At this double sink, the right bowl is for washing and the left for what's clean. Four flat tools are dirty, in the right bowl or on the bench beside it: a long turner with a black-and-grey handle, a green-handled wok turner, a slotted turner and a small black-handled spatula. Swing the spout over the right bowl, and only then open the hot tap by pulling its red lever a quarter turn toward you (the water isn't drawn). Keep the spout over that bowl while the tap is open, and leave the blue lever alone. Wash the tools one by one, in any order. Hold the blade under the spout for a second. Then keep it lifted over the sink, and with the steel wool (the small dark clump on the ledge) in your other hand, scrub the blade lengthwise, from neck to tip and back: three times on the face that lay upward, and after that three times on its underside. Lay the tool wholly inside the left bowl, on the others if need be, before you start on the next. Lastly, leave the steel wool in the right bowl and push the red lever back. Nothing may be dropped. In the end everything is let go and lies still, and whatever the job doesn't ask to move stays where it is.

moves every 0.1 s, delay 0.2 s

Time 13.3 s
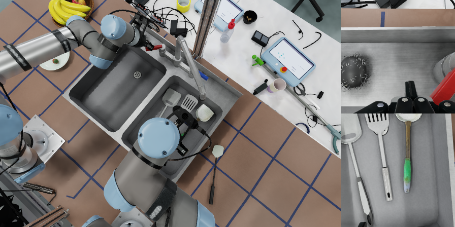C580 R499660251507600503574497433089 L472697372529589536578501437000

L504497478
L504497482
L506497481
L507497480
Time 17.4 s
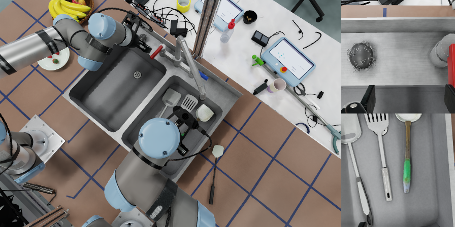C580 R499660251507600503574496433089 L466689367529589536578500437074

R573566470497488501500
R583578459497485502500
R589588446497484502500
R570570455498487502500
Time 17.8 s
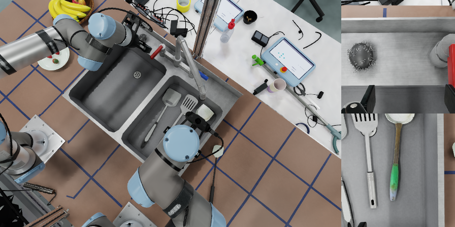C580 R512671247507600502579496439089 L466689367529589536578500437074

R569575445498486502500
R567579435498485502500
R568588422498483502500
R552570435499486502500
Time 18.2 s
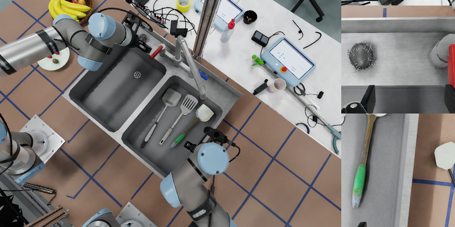C580 R531690235505600500586496449089 L466689367529589536578500437074

R548572428499486502500
R541572423499485503500
R537575417499485503500
R531574413500484503500
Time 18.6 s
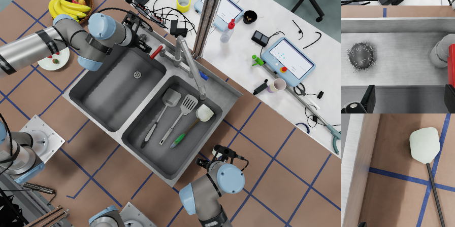C580 R545708218503600500592497460089 L466689367529589536578500437074

R523569417500485502500
R516559425500487502500
R509548438500489502500
R505535455500492501500
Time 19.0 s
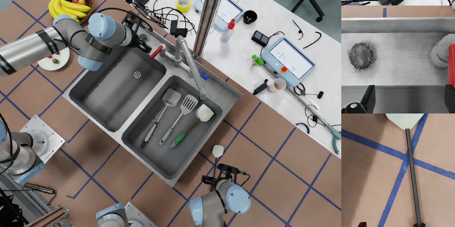C580 R553726198501600500596499473089 L466689367529589536578500437074

R502522471500495501500
R501513483500497500500
R500507491
R500504496
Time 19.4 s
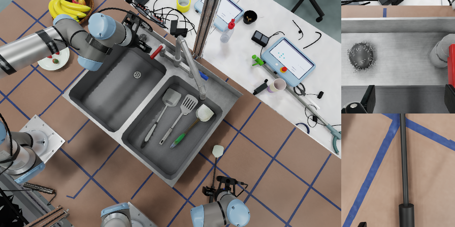C580 R555735186500600500598500480089 L466689367529589536578500437074

R500502498
hold
hold
hold
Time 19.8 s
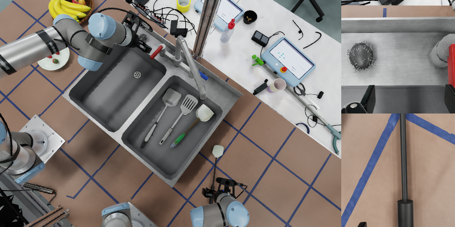C580 R555736185500600500598500481089 L466689367529589536578500437074

R500503499500500501460
R499506499500500501460
R499508499500500500460
R499509499
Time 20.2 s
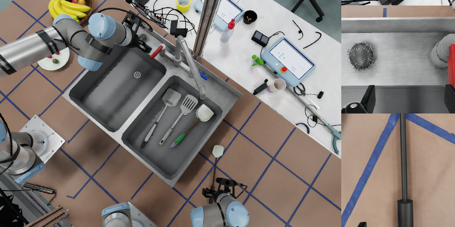C580 R555737185500600499598500481089 L466689367529589536578500437074

R499509499500500500470
R499509499500500500486
R499508499
R499507499
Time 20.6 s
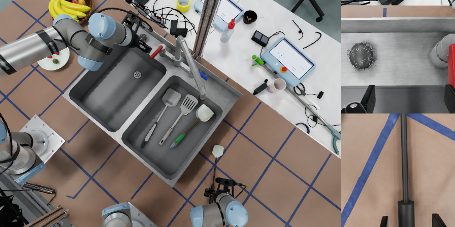C580 R555739184500600500598500481049 L466689367529589536578500437074

R499507499
R499506500
R499505500
R499505500
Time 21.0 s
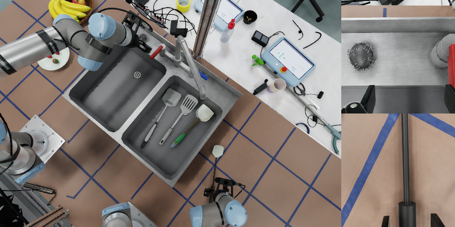C580 R554741184500600499598500481046 L466689367529589536578500437074

R499504500
R499504500
R499504500
R499504500
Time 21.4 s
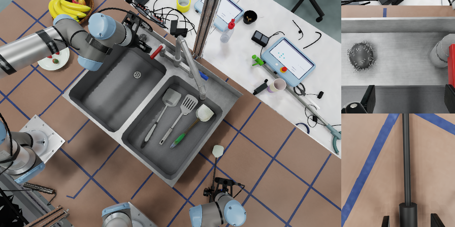C580 R554742184500600499598500481046 L466689367529589536578500437074

R499504499
R499504499
R500504499
R500504500
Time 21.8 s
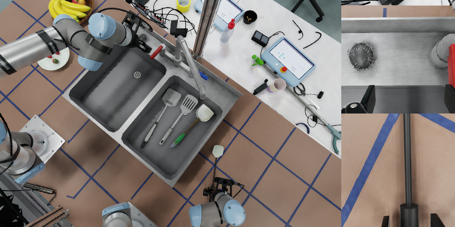C580 R554743184500600499598500481046 L466689367529589536578500437074

R500504500
R500503500
R500502500
hold
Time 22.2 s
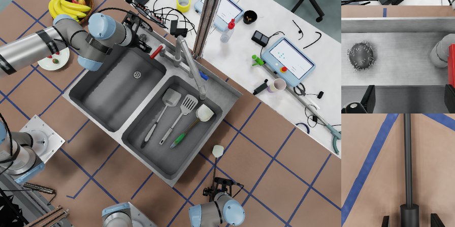C580 R554744184500600499598500481046 L466689367529589536578500437074

hold
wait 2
R500500500500500500460
R500500500500500500460
R500500500500500500460
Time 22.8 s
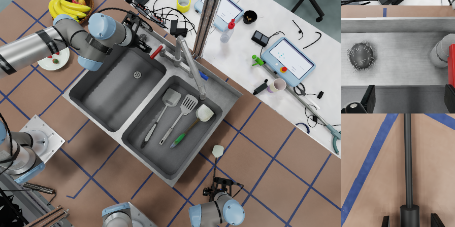C580 R554744184500600499598500481046 L466689367529589536578500437074

hold
R500500500500500500467
R499500500500500500483
R500500500500500500483
